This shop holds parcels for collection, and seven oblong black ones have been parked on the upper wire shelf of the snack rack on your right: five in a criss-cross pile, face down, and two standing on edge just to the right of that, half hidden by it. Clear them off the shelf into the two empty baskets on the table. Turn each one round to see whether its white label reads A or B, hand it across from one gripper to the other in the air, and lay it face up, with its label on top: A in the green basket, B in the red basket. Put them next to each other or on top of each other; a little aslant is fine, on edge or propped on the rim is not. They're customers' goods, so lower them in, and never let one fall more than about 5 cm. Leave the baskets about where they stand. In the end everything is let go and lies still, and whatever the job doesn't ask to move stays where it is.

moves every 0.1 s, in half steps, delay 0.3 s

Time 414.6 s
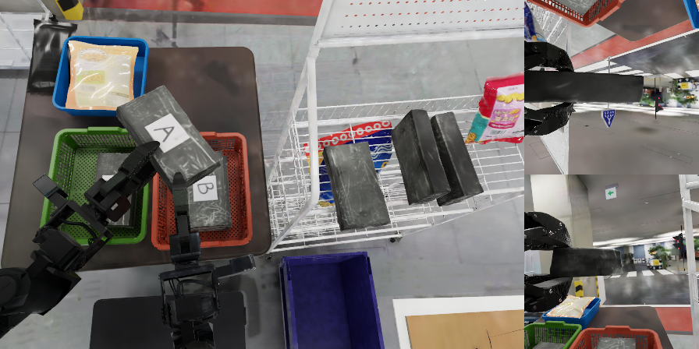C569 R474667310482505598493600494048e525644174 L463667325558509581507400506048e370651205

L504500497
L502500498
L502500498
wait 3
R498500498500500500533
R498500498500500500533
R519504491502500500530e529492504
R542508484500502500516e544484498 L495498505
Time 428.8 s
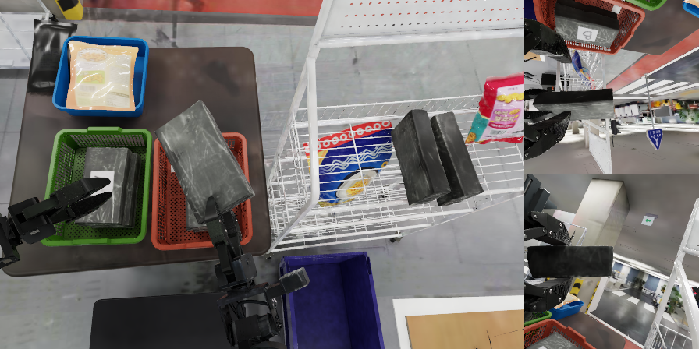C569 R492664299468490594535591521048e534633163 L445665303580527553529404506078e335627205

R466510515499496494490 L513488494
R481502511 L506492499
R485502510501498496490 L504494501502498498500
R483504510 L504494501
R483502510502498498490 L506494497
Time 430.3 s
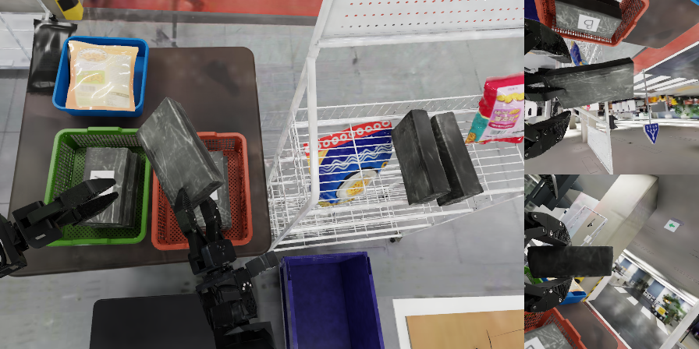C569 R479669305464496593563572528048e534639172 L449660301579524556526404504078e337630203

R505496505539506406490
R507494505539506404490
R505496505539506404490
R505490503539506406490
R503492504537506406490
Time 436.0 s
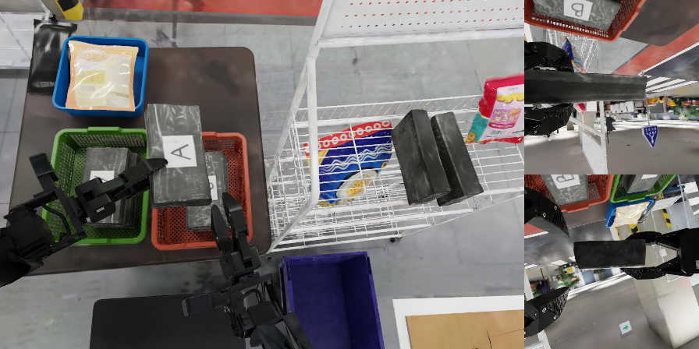C569 R495672302467499594530405509078e545631170 L467669315579525556527404505048e355644215

R549500487493504505500 L475510506501500504490
R562496483489504512500 L470514502501502506490
R576496483489504510500 L459518508501502508490
R549502487493504505500 L473508508
R551504487491504507500 L475508508501500504490
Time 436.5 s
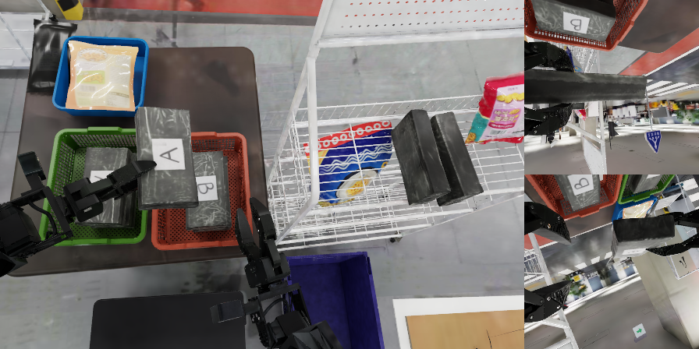C569 R510672299470504595538409516061e552623167 L460673315578529555531405506048e351641215

R563500485488506514500 L470514504501502504490
R579500485487506512500e515466490 L461518507501502506490
R549502487493504507500 L473510508
R547502491493504505500 L478506505501500504490
R551500491491506511500 L476510503
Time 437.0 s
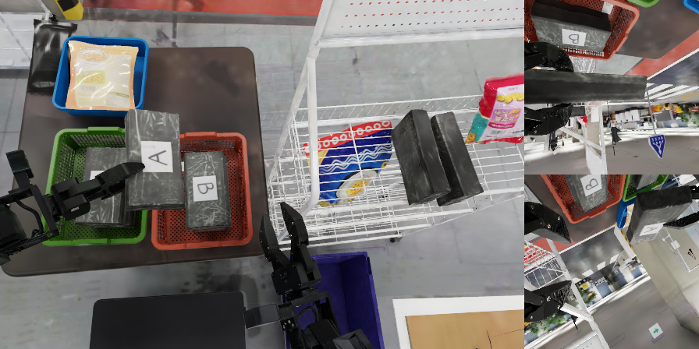C569 R524670296472509596548415522061e557615166 L452677316578532553536407505048e347638215

R563502491491506511500 L471514506501500504490
R561506490489506512500 L469514506499500506490
R563506491489506512500 L471512506501502506490
R561506492489506512500 L469512508
R564508493489506512500 L469514506501500504490
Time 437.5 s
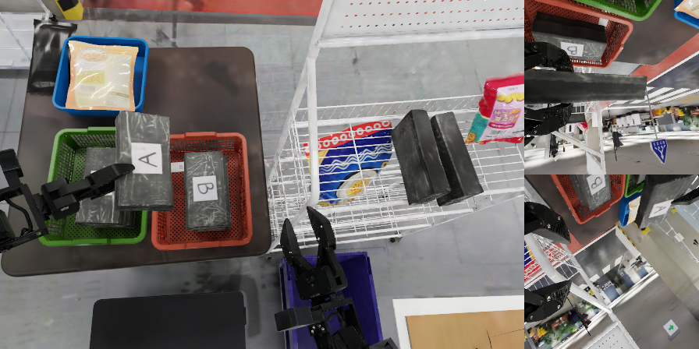C569 R537669294474512596557422525061e560610165 L446681316577536553539408505048e344635215

R562508495490506514500 L471516506501502506490
R562508495490508514500 L473514506501502506490
R562510495489508512500 L471514506e498498498
R562510497489506512500 L472516504501502504490e498498498
R562510497489506512500 L471518506499500506490
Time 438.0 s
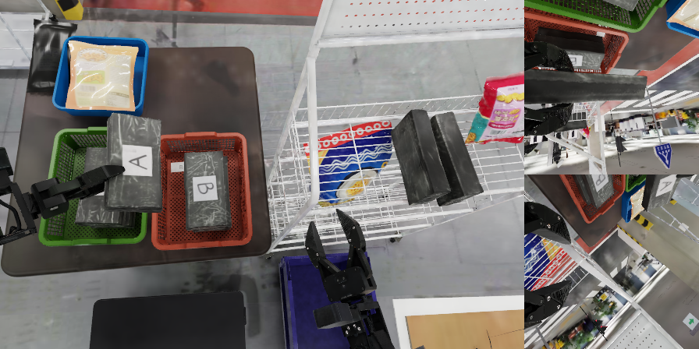C569 R551670293477517596568432528061e563606167 L440685316577539551543410504048e342633216

R562510497490508514500 L471516506501500506490
R562512497490508514500 L471514506501502504490
R563512499491508511500 L471516506501502504490
R563510499491508511500 L471516508501500506490
R561510502492508513500 L474518504
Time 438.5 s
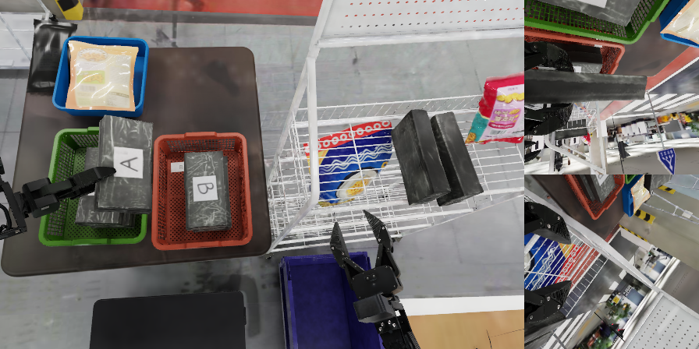C569 R565671293480522595578445530061e567604170 L433689317576542550547412503048e340632216

R561508504492508513500 L474520502501502504490
R561510502491508511500 L474520502499502504490
R559510502491508511500e503506510 L474518504499502504490
R561510502492508513500e503508510 L475518506501502504490
R563506503492510513500 L474520504501502506490
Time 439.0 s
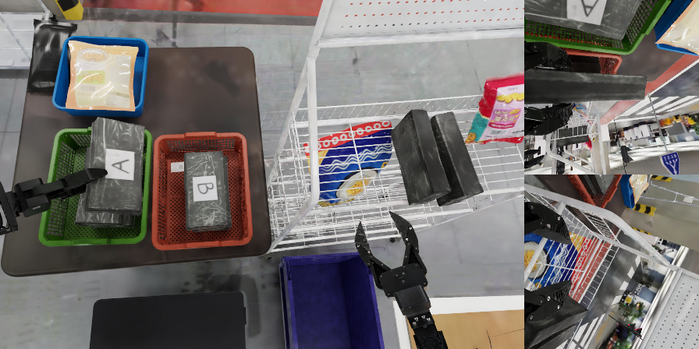C569 R580673293482527595586457528061e569603174 L427694317575545549550413503048e339630217

R563510503491510511500 L474520504
R559508504492508513500 L474518504501502504490
R561510504492508513500 L474522504
R561510504491510511500 L476520503499500504490
R561510502492510513500 L476522503
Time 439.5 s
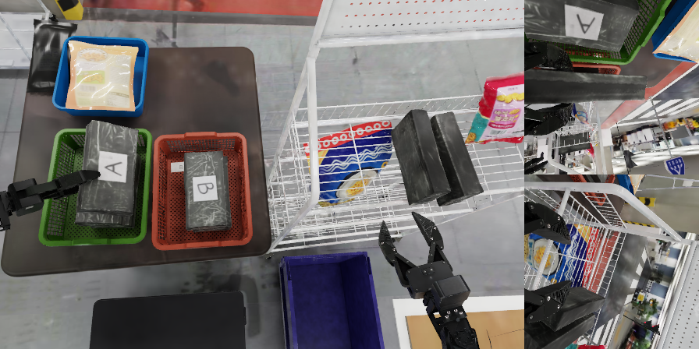C569 R592675294485531594592469525061e571604177 L422698317575547547553415502048e339629219

R561508502492508513500 L476520503499502504490
R563508503494510513500 L476520503
R561508504494510513500 L478518505501502504490
R555510501491510511500 L480520505
R549508501493508509500 L484516504
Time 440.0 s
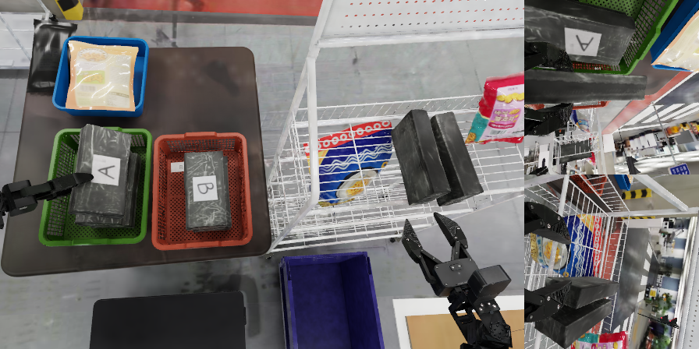C569 R606677295486536592596484521061e573605183 L415704318573551546556417502048e339629220

R540506500495506507500 L488512502498500502490
R526504500497506505500 L494506501
R520502499499504504500 L494504503
R520504499499504504500 L492506503
R522504501496504503500 L492508501
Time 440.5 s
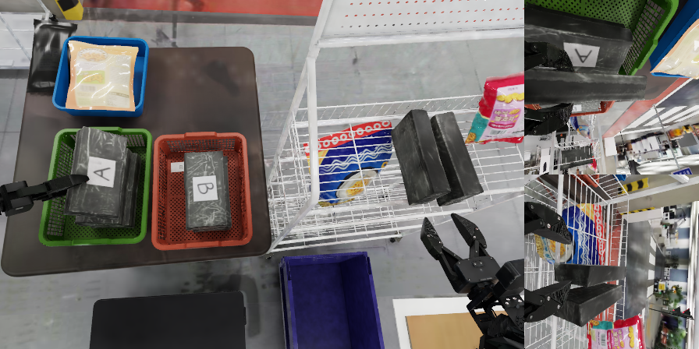C569 R619679296489540591599494515061e575607189 L411709318572553544558419502048e339629222

R518502500496504503500 L494506503
R518502500499504504500 L496504503
R520502499e497512506 L496504503
R520502499498504502500 L496504501500500502490
R516502498 L498504500
